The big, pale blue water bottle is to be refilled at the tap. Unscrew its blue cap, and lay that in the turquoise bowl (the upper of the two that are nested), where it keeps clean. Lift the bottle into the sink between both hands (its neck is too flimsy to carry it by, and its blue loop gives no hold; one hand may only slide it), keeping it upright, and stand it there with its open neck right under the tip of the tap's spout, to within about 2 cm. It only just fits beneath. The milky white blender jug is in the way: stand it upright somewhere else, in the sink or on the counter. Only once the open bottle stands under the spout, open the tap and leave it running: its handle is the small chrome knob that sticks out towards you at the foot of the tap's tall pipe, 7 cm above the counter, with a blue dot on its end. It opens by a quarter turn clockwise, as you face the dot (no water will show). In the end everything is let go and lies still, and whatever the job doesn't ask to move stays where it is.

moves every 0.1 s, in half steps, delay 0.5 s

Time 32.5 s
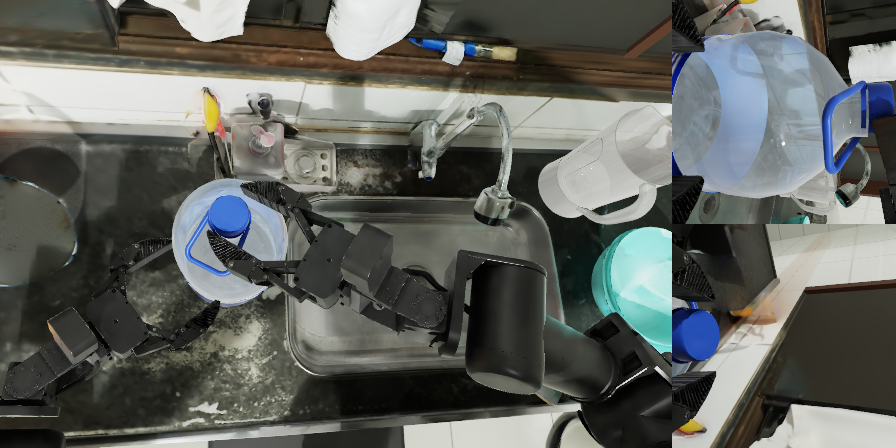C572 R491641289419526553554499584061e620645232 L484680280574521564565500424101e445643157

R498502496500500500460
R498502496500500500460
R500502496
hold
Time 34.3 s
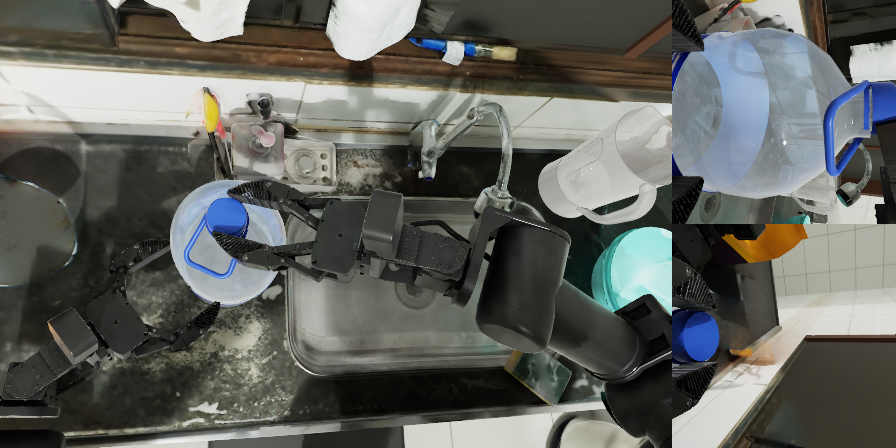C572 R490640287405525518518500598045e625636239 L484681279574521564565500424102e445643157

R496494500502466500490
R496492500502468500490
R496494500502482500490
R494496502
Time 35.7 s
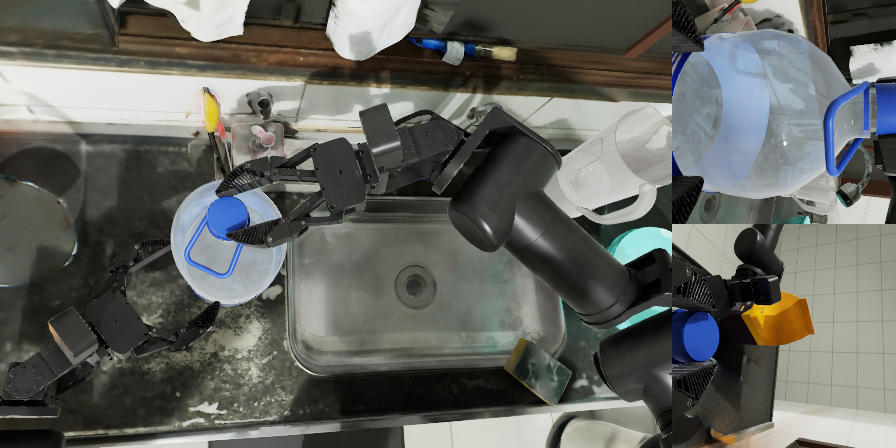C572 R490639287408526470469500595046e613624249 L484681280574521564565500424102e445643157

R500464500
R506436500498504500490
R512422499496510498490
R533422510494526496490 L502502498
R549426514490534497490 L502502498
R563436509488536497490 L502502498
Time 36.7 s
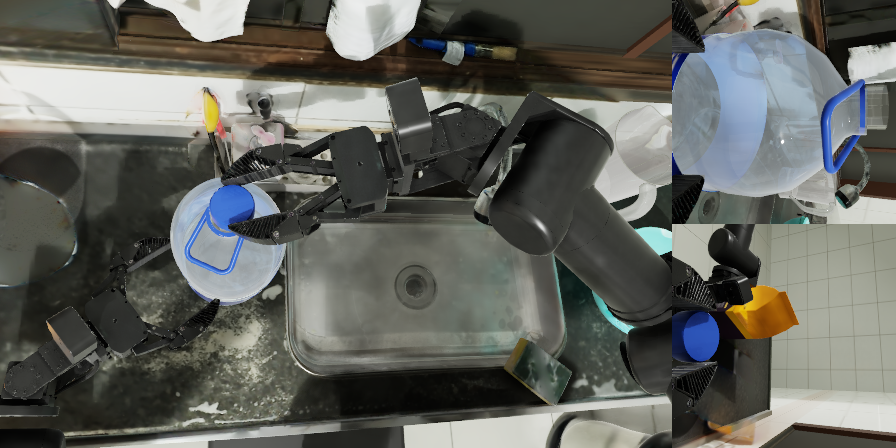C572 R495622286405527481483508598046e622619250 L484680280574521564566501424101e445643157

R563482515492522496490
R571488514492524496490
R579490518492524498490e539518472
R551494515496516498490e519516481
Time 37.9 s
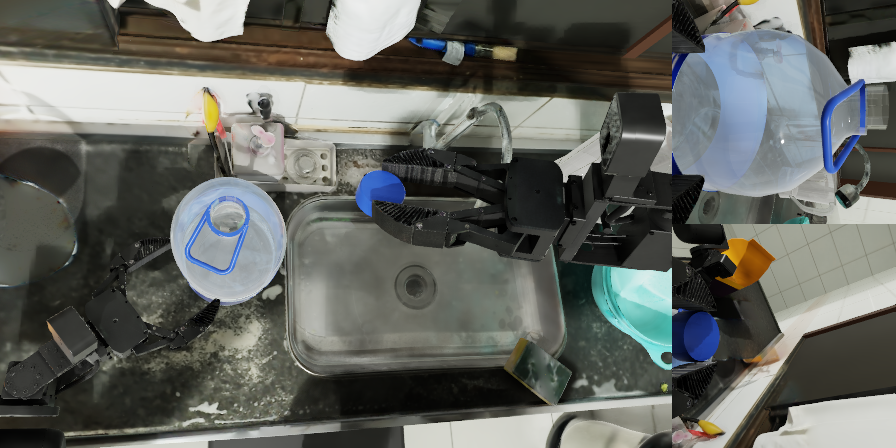C572 R532610288408533520530530591046e649622237 L484680280574521564566500424101e445643157

R555514511496512496490e523504473
R565516511494514496490
R579520514494516496490
R555514511496512498490
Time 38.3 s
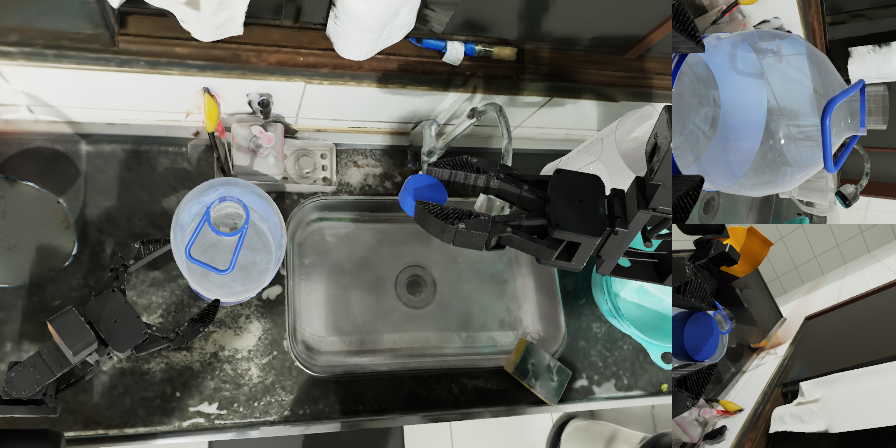C572 R544612289410535526538533586046e656622231 L484680280574521564565500424101e445643157

R555518509496510496490
R565522509496512496490
R579526512494514494490
R552520507496510496490
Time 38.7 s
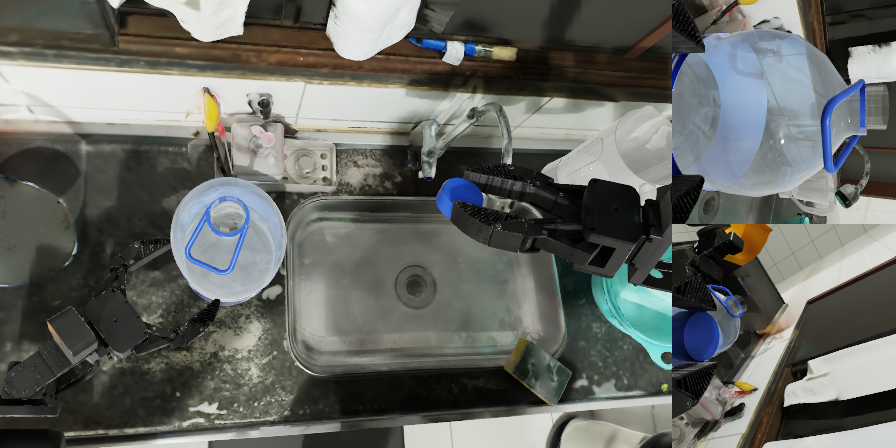C572 R555615290413538532545536582046e663622224 L484680280574521564565500424101e445643157

R555520509496510496490
R564526507496512496490
R577528510496514494490
R552522505496508494490
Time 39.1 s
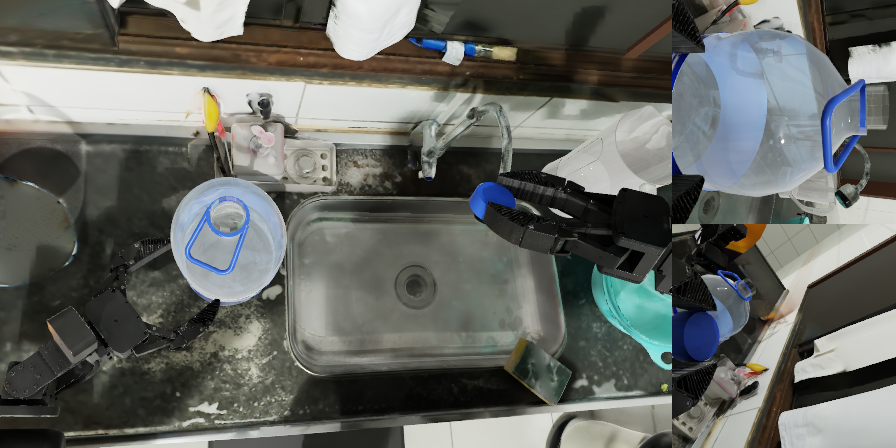C572 R566619291416540535551538577046e669620216 L484680280574521564565500424101e445643157

R554522507496510494490e511500473
R566528507496512494490e512502463
R577532508496512494490
R554522507496510496490
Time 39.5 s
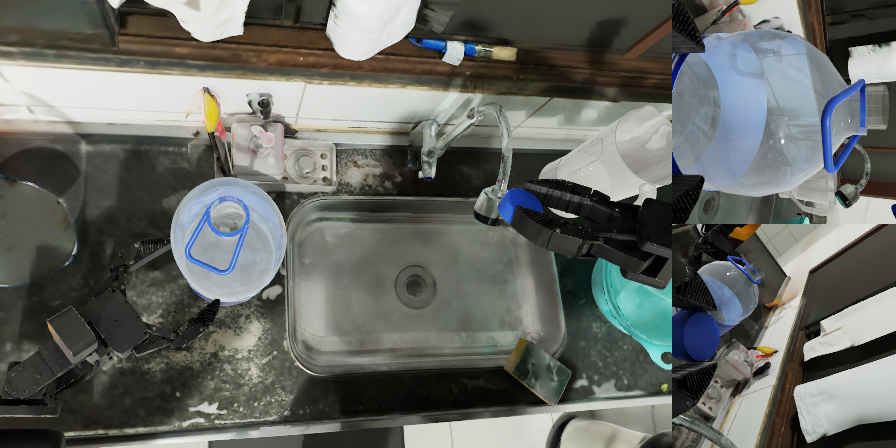C572 R577623291419543539556540573046e674618208 L484680280574521564565500424101e445643157

R554522507496510496490
R566528505496510494490
R576534504496512492490
R552522503498510494490
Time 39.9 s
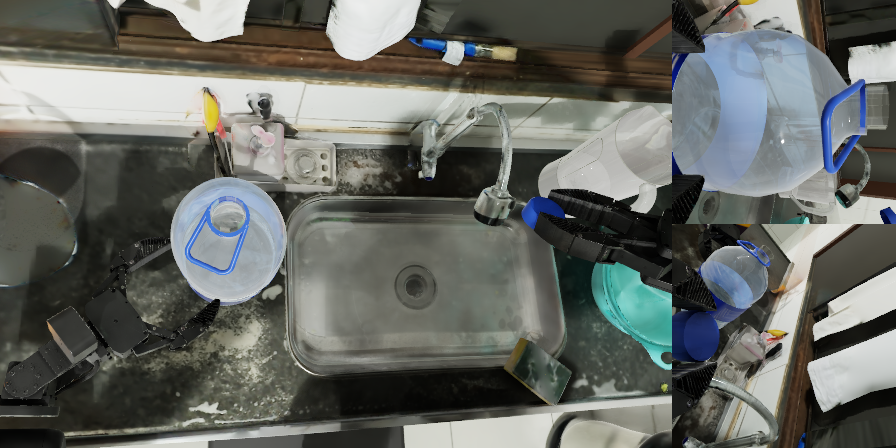C572 R588628291422546542560540569046e676617202 L484680280574521564565500424101e445643157

R550522504496510496490
R564530503496510494490
R574534504496512492490
R550522504498508494490
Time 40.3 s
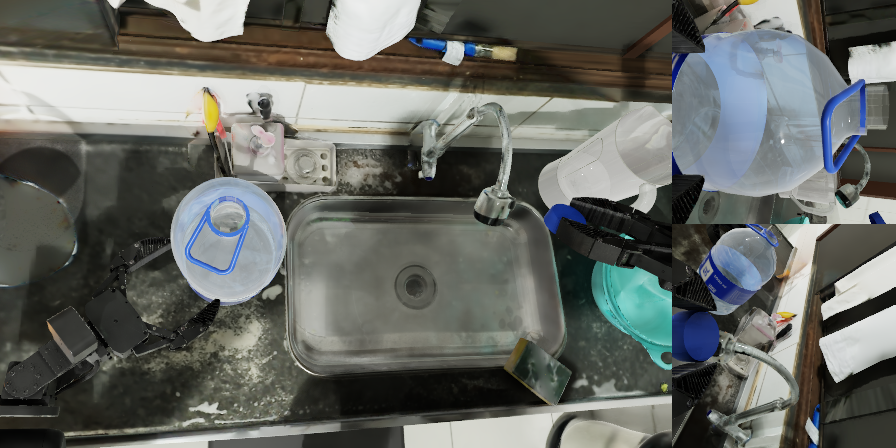C572 R599633292426550545565540564046e678618196 L484680280574521564565500424101e445643157

R550522502498508494490
R564530499496512492490e507492472
R572534498496514492490e508490468
R552524501498508494490
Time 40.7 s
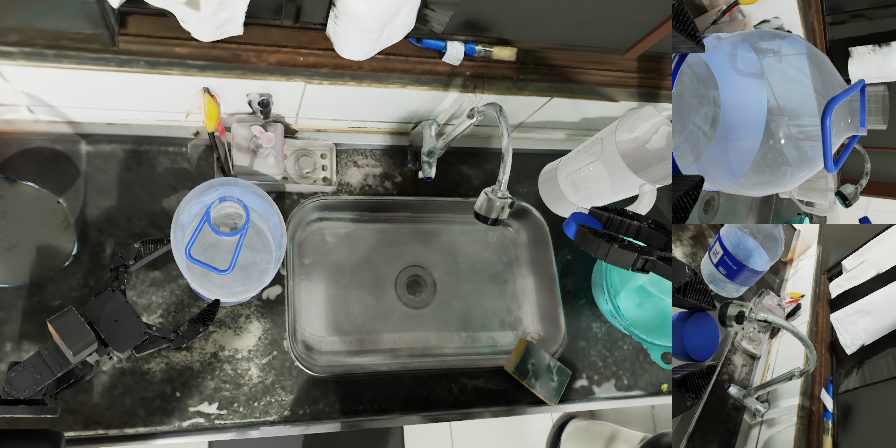C572 R610639291430554547570540559046e678620191 L484680280574521564565500424101e445643157

R550524500496508494490
R564530499496512492490
R574534498496512490490
R550524498498508492490
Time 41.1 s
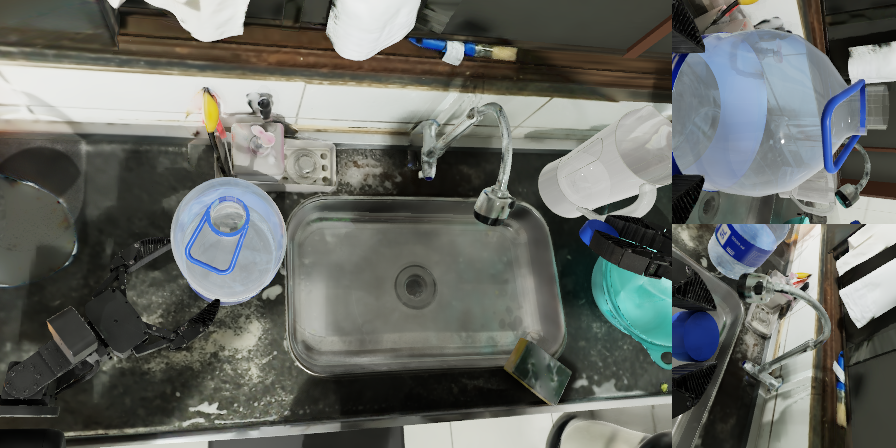C572 R621645291435557550575538554046e678620187 L484680280574521564565500424101e445643157

R550524498498510492490
R562530495498512490490e505490476
R570534493496512490490e505488472
R552526493496508492490
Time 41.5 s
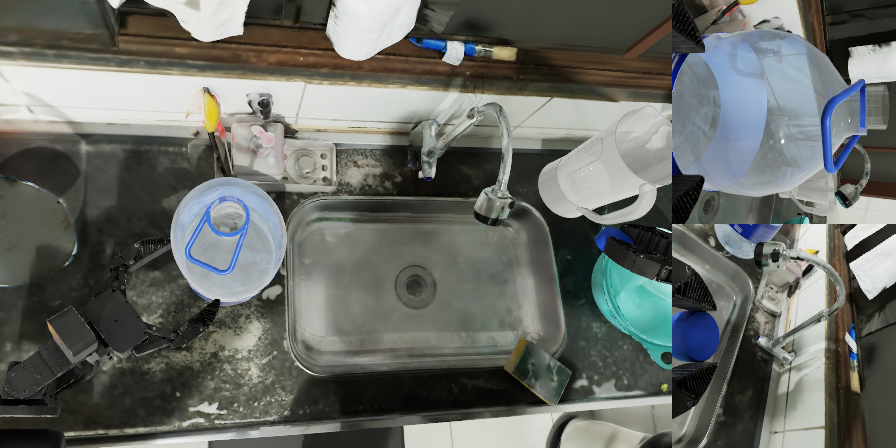C572 R631650290440561552579536549046e678620183 L484680280574521564565500424101e445643157

R550524496498510492490
R562530493497512488490
R570534491497514488490
R548522496498510492490
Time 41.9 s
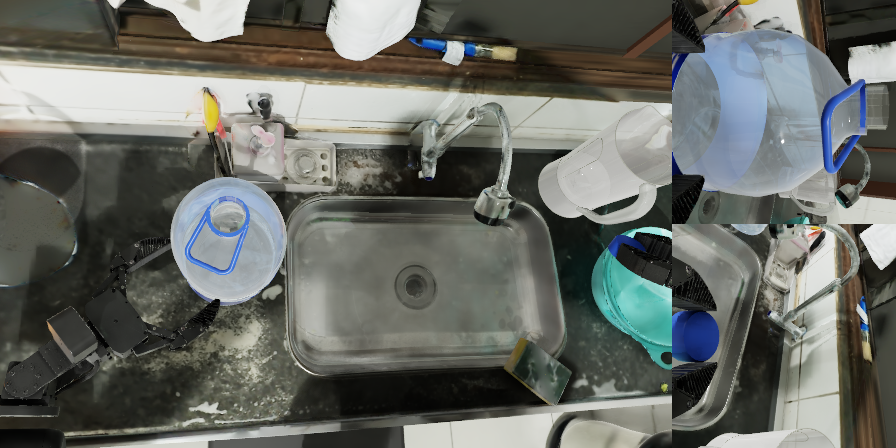C572 R642656289447565554584533543046e678620178 L484680280574521564565500424101e445643157

R548524492498510490490
R564530491497514486490
R569534487497516486490
R548520492500510490490
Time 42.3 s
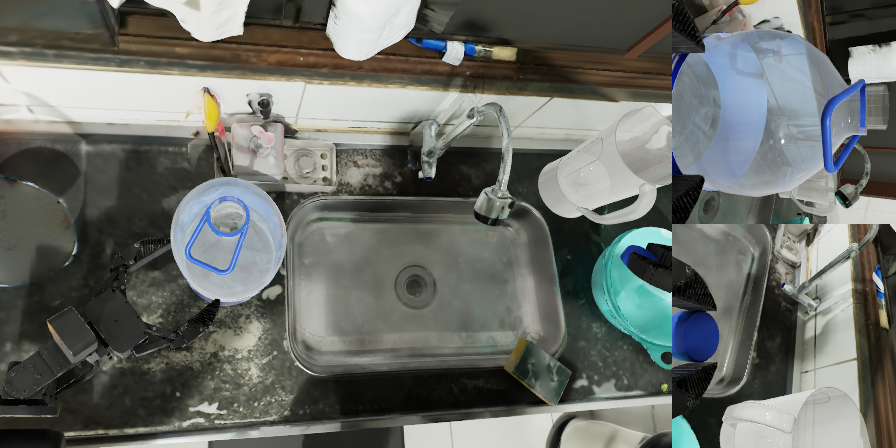C572 R652662287455570556589528537046e678620175 L484680280574521564565500424101e445643157

R550522490498510490490
R563528487497514486490
R571534482497518484490
R547522488499512488490
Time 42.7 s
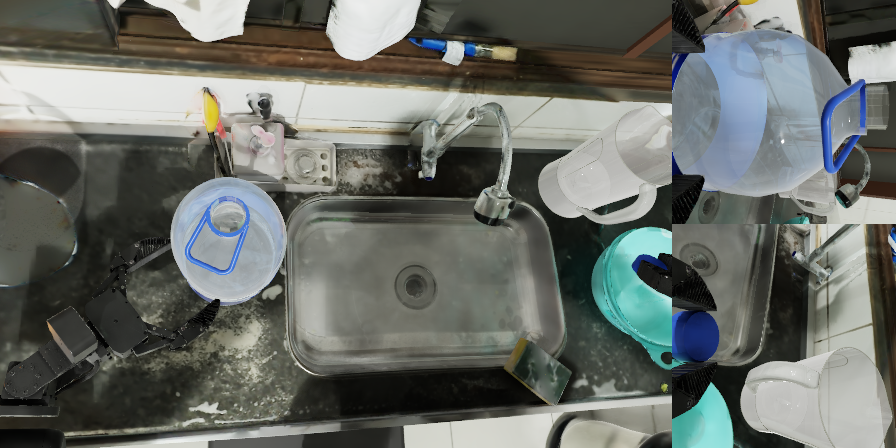C572 R662668285465574558593522529046e677621171 L484680280574521564565500424101e445643157

R542518490499510488490
R546518490499512486490
R543518488499512488490
R536512490500510490490
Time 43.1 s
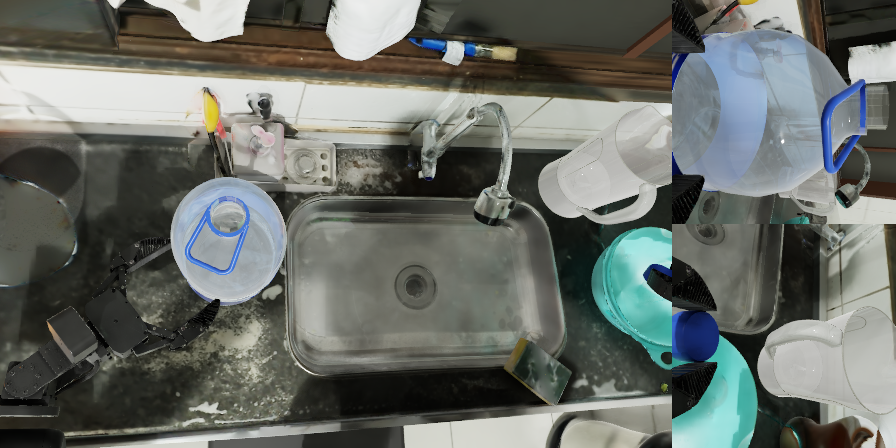C572 R673674282476577559597515521046e676622168 L484680280574521564565500424101e445643157

R532510492500508492490
R520504495500504496490
R518502497500504496490
R522504497500506494490
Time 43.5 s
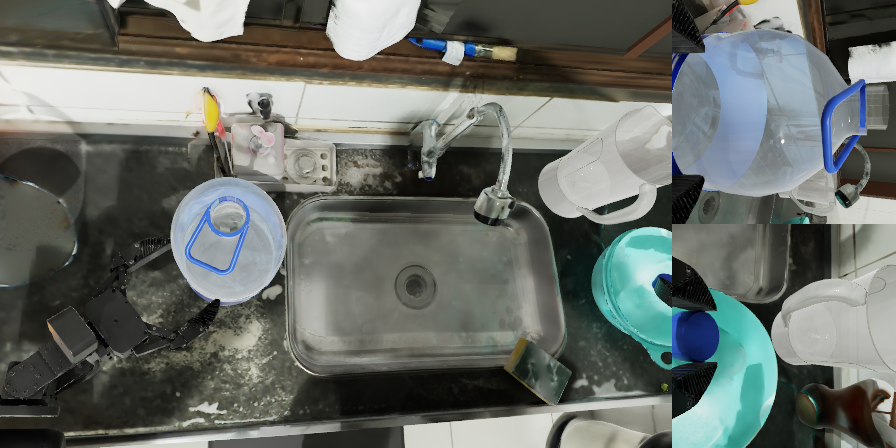C572 R680679279486579560599507514046e675623165 L484680280574521564565500424101e445643157

R524504497500506494490
R520504497500504494490
R518504497500504494490
R516504495
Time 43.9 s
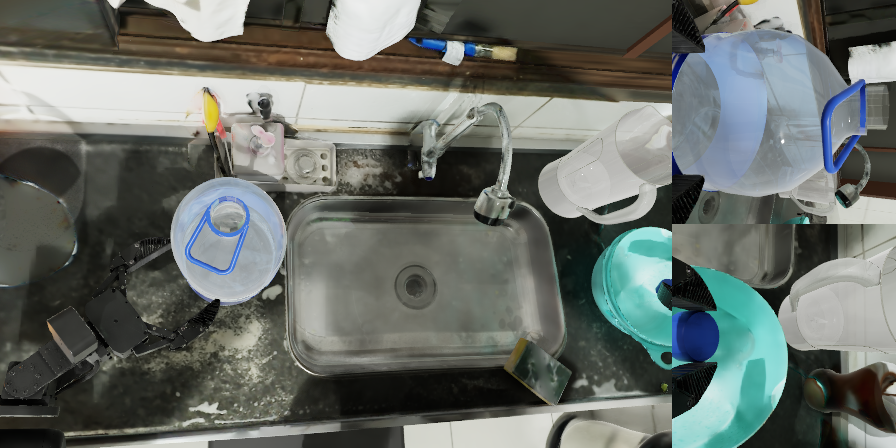C572 R683680278490579560599505511046e674624163 L484680280574521564565500424101e445643157

R516502497500504496490
R516502497
R512498499
R510496501
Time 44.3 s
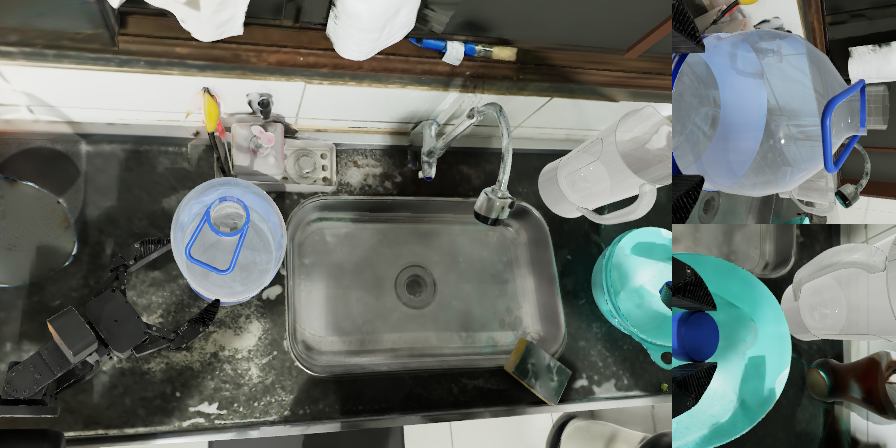C572 R686682277494580560600502508046e674625163 L484680280574521564565500424101e445643157

R510498501
R510498501
R510496501
R506496502
